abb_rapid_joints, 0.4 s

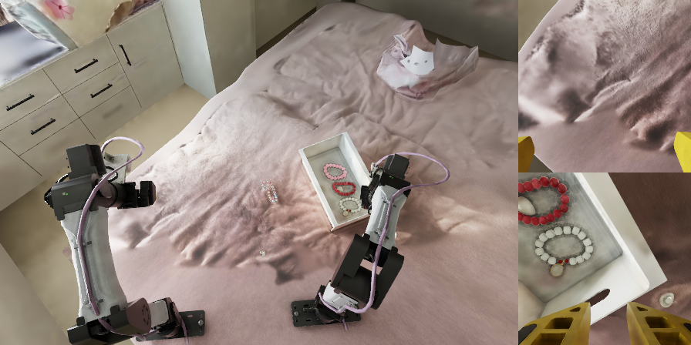R joints -33 86 69 -52 1 -16, 281 -417 137, 29 -20 -94, -31 -94 11, 24. L joints 14 78 101 -84 6 12, 280 281 306, 48 1 -88, 1 -100 -1, 94. Camera -117 -39 979, 54 -3 -84, -8 -100 -2
T_ROB_R: MoveAbsJ [-33.4,86.1,69.1,-52.4,0.6,-16.4], vmax, fine, tool0;
T_ROB_R: g_MoveTo 24.4;
T_ROB_L: MoveAbsJ [13.8,78.5,100.7,-84.1,5.6,11.5], vmax, fine, tool0;
T_ROB_L: g_MoveTo 94.3;

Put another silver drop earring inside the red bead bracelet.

T_ROB_R: MoveAbsJ [-43.2,83.1,66.0,-55.2,0.3,-4.0], vmax, fine, tool0;
T_ROB_R: g_MoveTo 23.8;
T_ROB_L: g_MoveTo 94.4;
